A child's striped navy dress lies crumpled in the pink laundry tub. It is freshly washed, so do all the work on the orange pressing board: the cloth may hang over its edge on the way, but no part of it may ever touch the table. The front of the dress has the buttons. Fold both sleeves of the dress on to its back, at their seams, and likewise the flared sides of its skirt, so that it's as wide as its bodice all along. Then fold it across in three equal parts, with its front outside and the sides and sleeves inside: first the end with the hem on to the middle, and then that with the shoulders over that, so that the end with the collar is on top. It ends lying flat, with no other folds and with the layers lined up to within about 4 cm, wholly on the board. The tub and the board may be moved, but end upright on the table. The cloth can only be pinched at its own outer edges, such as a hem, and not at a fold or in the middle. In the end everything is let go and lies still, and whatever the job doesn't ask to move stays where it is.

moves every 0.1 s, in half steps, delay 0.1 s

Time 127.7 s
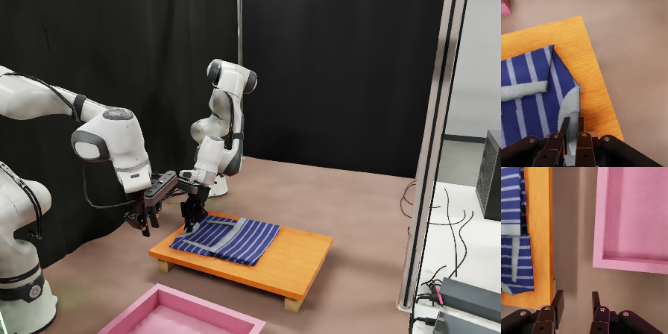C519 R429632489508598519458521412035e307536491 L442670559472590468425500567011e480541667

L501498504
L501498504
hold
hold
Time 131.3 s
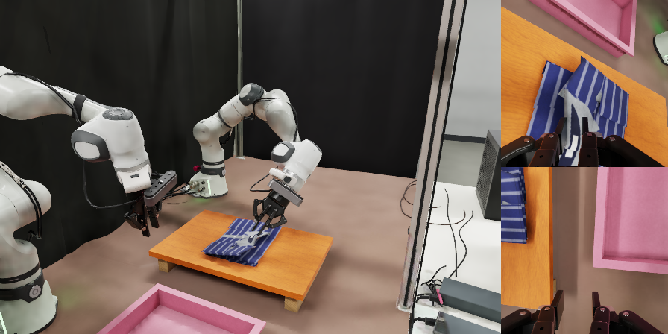C519 R429632489508598519458521412035e307536491 L504656529443574464418446520025e512570664

L521524495499498504505
L519526497
L515524496
L509520495
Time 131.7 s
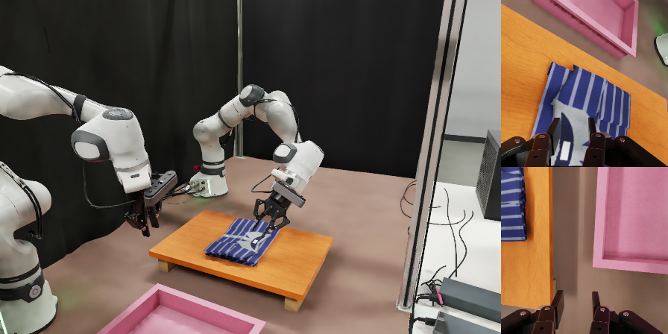C519 R429632489508598519458521412035e307536491 L506657529443573464418445519034e513571663

L505510497
hold
L498494498
L498492500
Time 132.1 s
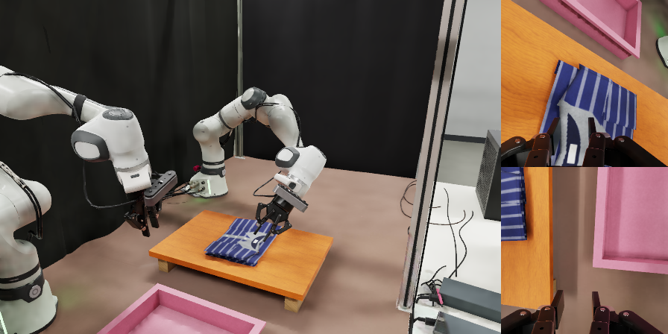C519 R429632489508598519458521412035e307536491 L508660528442572463419444518034e514574662

L508452511499502496500
L521414523
L523398550498506484500
L519396576500510474500
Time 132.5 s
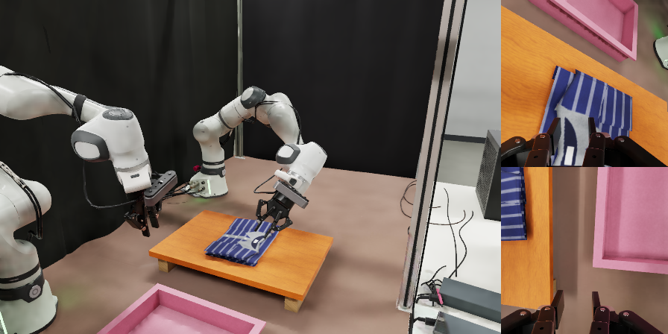C519 R429632489508598519458521412035e307536491 L509654528442572463419445519034e513572663

L507418598500514464500
L494440616502518458500
L490470606503514464500
L490480608502514460500
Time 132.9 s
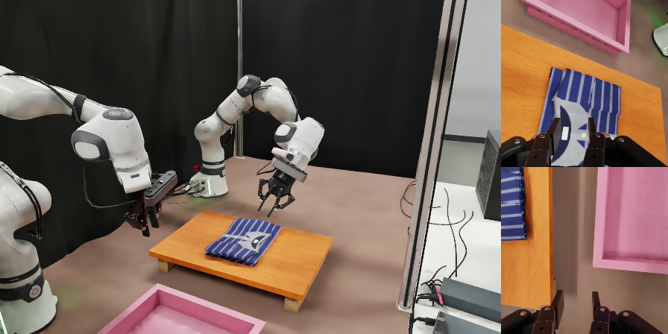C519 R429632489508598519458521412035e307536491 L511639536450579465414457527034e509559671

L494482608500514458500
L496488592500510464500
L497484597500510460500
L500484593500510460500
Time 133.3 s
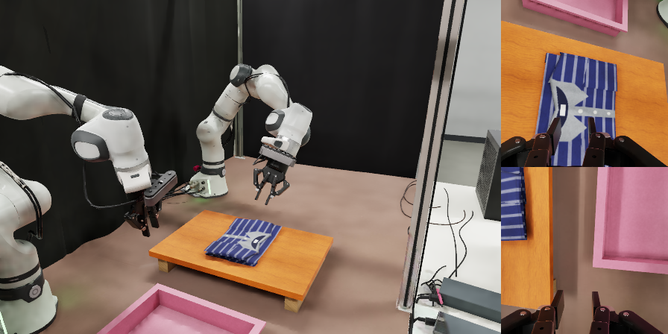C519 R429632489508598519458521412035e307536491 L509634546460586468411471534034e502547679

L500486591498510461500
L501494575501506470500
L502498567500504474500
L503500559499502478500
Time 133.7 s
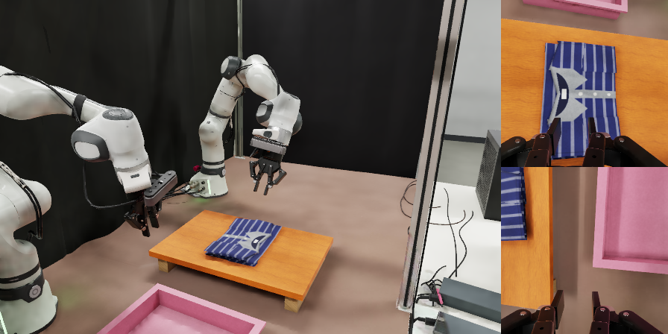C519 R429632489508598519458521412035e307536491 L509630555471591470410484540034e493538685

L502500553497502479500
L503500549497500479500
L503502545499500482500
L504504543499500482500
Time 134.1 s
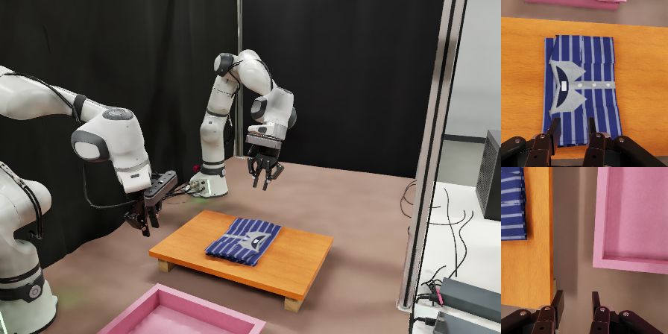C519 R429632489508598519458521412035e307536491 L508628559476592469410491543034e485534688

L506504539498500484500
L508506538498500484500
L509508534500498484500
L510512528500496488500
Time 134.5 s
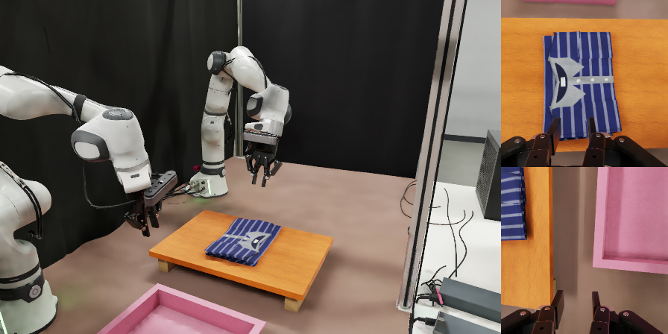C519 R429632489508598519458521412035e307536491 L507626562480593469411495545034e478531689

L511514524500496490500
L511514520499496492500
L512516516499496494500
L510514514499496494500
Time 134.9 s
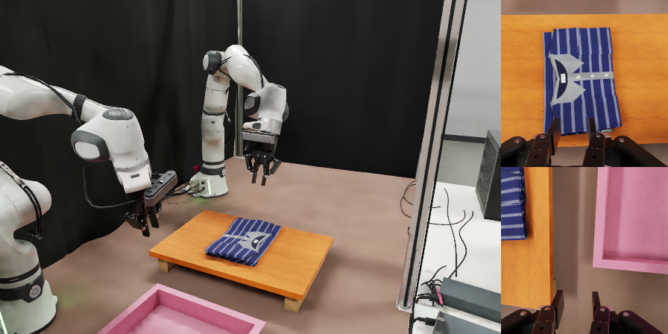C519 R429632489508598519458521412035e307536491 L508626564482594470411497546034e473529689

L508514511499496494500e468494497
L508512511499496494500
L507508509499496496500
L505504507
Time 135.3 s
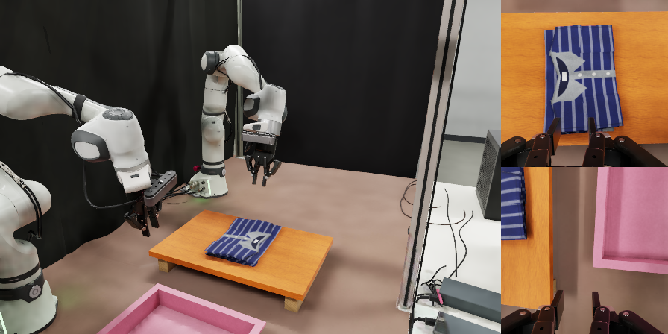C519 R429632489508598519458521412035e307536491 L508627565483594469410499544034e471529689

L506500503
hold
L501498496
L499498496
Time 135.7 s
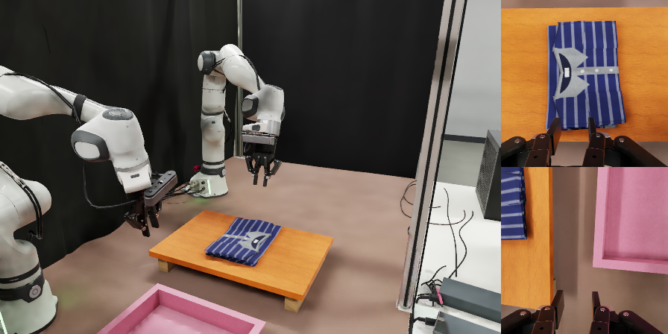C519 R429632489508598519458521412035e307536491 L509628566486594469410501543034e468528689

L497498495
L495498495
L493498493
L495498493
L495498495
L497498495
